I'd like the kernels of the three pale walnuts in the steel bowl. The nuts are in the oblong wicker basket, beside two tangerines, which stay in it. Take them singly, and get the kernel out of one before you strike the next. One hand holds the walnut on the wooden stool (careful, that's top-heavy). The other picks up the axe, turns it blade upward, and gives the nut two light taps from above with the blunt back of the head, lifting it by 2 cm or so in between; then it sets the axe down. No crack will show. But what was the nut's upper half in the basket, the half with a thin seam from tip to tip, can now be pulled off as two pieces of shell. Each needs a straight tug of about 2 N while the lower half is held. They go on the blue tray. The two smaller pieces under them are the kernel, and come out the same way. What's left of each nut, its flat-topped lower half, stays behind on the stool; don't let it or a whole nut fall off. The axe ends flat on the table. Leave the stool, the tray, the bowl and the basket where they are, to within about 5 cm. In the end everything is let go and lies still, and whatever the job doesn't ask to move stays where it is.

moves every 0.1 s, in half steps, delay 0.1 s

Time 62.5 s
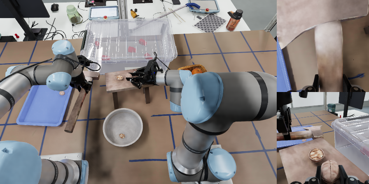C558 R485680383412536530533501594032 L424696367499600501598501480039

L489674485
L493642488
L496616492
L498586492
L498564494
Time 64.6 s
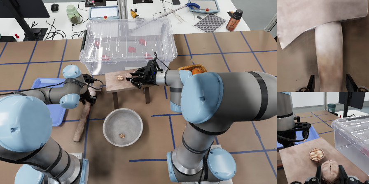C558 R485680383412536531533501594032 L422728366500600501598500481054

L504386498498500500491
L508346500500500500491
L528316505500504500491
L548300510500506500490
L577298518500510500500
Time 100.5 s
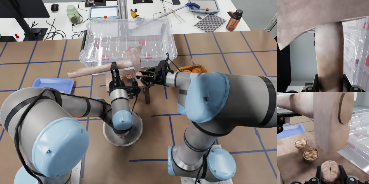C558 R499680386416536540543500590032 L470658385483509598507599492039

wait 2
L494466498494496498490
L488434495490492498490
L476428491480484495490
L465434486474480493490
L455448482468474492490
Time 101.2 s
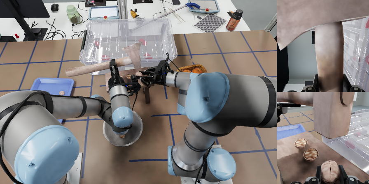C558 R499680386416536540543500590032 L469652385480513597508599488039

L449460479466472492490
L445476477462470490490
L443488477461468488490
L439498477459466484490
L437504475459464484490
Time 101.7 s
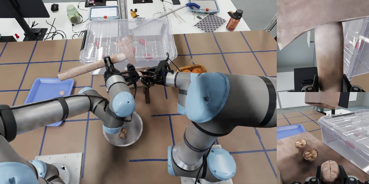C558 R499680386416536540543500590032 L462647382468532589516595472039

L425518470449454475490
L416532464441446469490
L408548459434438459490
L402558455430432450490
L404570453431428442490
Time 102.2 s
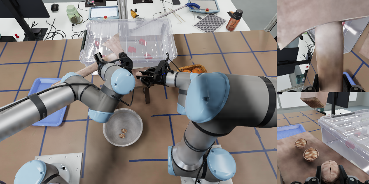C558 R499680386416536540543500590032 L452650379456559568536581454039

L408576451433426437490
L418582454439426433490
L426586458443426429490
L434592463450426423490
L442598467456426420490
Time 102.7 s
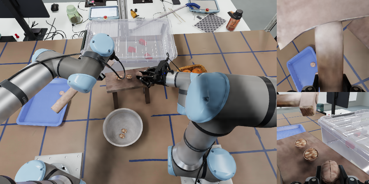C558 R499680386416536540543500590032 L438662373463589527575545453039

L441622469464432424490
L439644471472438428490
L439674473481456449490
L441694477490470465490
L451706480495484482490
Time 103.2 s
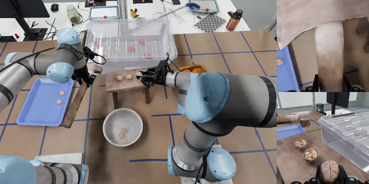C558 R499680386416536540543500590032 L429682368494600502597506477039

L459716482496492492490
L471704485498496496490
L481690487
L489658489
L492630492
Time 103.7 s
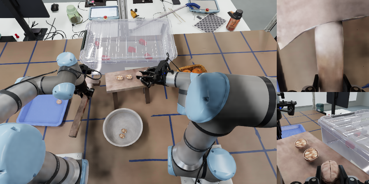C558 R499680386416536540543500590032 L423712367500600501598500482039

L496598494
L498572496
L498554496
L500544496
L500532496
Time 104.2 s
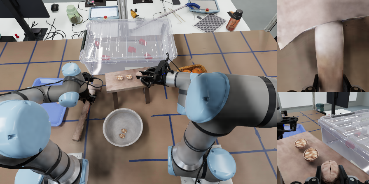C558 R499680386416536540543500590032 L423726366500600501598500482039

L500522496
L500514496
L500508498
L500506498
hold
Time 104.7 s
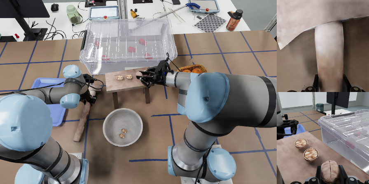C558 R499680386416536540543500590032 L423729366500600500598500482039

hold
hold
hold
hold
L498498498500500500517
L498498498500500500517
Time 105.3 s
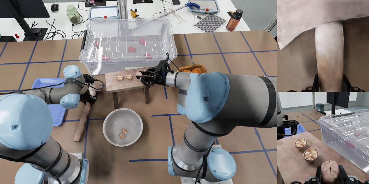C558 R499680386416536540543500590032 L423729366500600500598500482039

L500498500500500500517
L500498500500500500517
L500464500500500500517
L500430500
L504380502500502500491
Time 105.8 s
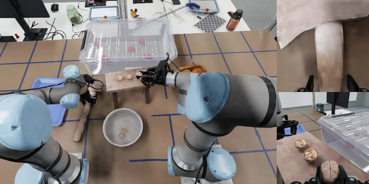C558 R499680386416536540543500590032 L423728366500600500598500482056

L508340504500502500491
L528310507500508500491
L546292510500512500490
L575290518500516500500
L599294523500518500500
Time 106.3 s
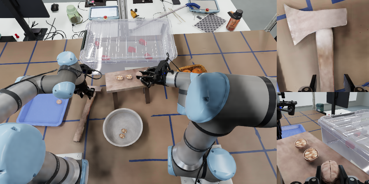C558 R499680386416536540543500590032 L425706367500600499598500480047

L629310530500520500500
L650326536502520500500
L672350541502520500500
L688372545500520500500
L702394550500520500500
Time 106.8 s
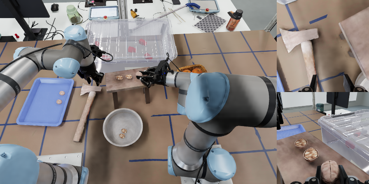C558 R499680386416536540543500590032 L444678372500600500596500470046

L712412553500520500500
L714432553500520500500
L714448553500520500500
L696464548500516500500
L680474543500512500500
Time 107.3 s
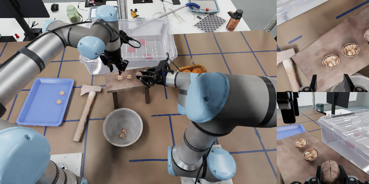C558 R499680386416536540543500590032 L474665381500600500592500461046

L647484533500508500500
L619492526
L589496518
L567500513
L544500508
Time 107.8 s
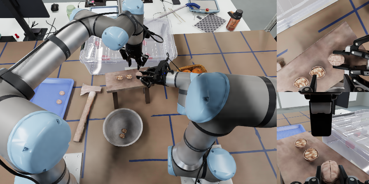C558 R499680386416536540543500590032 L495663386500600500590500457046

L528500505
L516500503
L508500500
L506500498
L504500498
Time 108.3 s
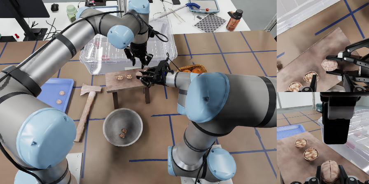C558 R499680386416536540543500590032 L499663387500600500590500457046

L504500498
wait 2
L502528498
L502554498500498500500
L502574498
L500586498
L500580498
L500570498
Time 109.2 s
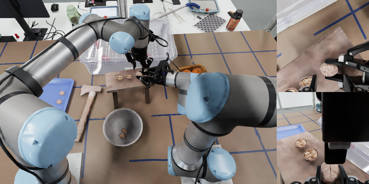C558 R499680386416536540543500590032 L500670387500600500591500457046

L500556500
L500546500
L498530500
L498520500
L498510500500500500495
